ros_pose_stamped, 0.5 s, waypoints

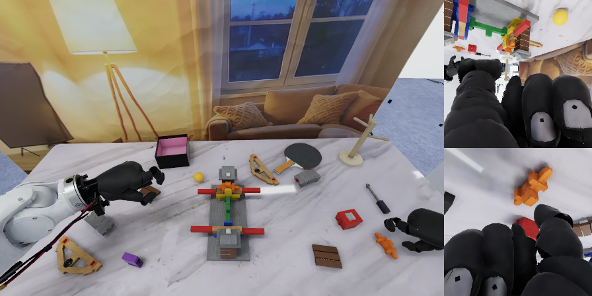R 375 -491 67, -5 26 -96, -97 -24 -1, 26, tips -56 -113 190, -45 -147 200, -50 -116 104, -25 -109 113, -14 -106 107. L 452 168 198, -3 -76 -65, 86 -36 38, 20, tips -18 123 206, -7 139 204, -23 116 122, -2 109 119, 11 106 112. Camera 164 -9 619, 72 1 -69, 0 -100 -2
right_pose: {position: {x: 0.3749, y: -0.4912, z: 0.0670}, orientation: {x: -0.780, y: 0.612, z: 0.103, w: 0.088}}
right_gripper: {position: 0.0263}
right_thumb: {thumb_x: -0.0560, thumb_y: -0.1126, thumb_z: 0.1899}
right_index: {index_x: -0.0446, index_y: -0.1473, index_z: 0.2004}
right_middle: {middle_x: -0.0497, middle_y: -0.1158, middle_z: 0.1036}
right_ring: {ring_x: -0.0255, ring_y: -0.1088, ring_z: 0.1127}
right_little: {little_x: -0.0141, little_y: -0.1065, little_z: 0.1073}
left_pose: {position: {x: 0.4516, y: 0.1680, z: 0.1978}, orientation: {x: 0.794, y: 0.440, z: -0.219, w: 0.358}}
left_gripper: {position: 0.0204}
left_thumb: {thumb_x: -0.0184, thumb_y: 0.1234, thumb_z: 0.2062}
left_index: {index_x: -0.0067, index_y: 0.1392, index_z: 0.2044}
left_middle: {middle_x: -0.0233, middle_y: 0.1161, middle_z: 0.1216}
left_ring: {ring_x: -0.0024, ring_y: 0.1094, ring_z: 0.1192}
left_little: {little_x: 0.0113, little_y: 0.1062, little_z: 0.1116}

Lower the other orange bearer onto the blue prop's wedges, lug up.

right_pose: {position: {x: 0.3719, y: -0.4833, z: 0.0302}, orientation: {x: -0.780, y: 0.611, z: 0.104, w: 0.084}}
right_gripper: {position: 0.0293}
right_thumb: {thumb_x: -0.0559, thumb_y: -0.1127, thumb_z: 0.1899}
right_index: {index_x: -0.0445, index_y: -0.1471, index_z: 0.2003}
right_little: {little_x: -0.0141, little_y: -0.1064, little_z: 0.1074}
left_pose: {position: {x: 0.4515, y: 0.1678, z: 0.1978}, orientation: {x: 0.794, y: 0.440, z: -0.218, w: 0.358}}
left_gripper: {position: 0.0224}
left_thumb: {thumb_x: -0.0178, thumb_y: 0.1235, thumb_z: 0.2060}
left_index: {index_x: -0.0065, index_y: 0.1385, index_z: 0.2039}
left_little: {little_x: 0.0112, little_y: 0.1063, little_z: 0.1115}
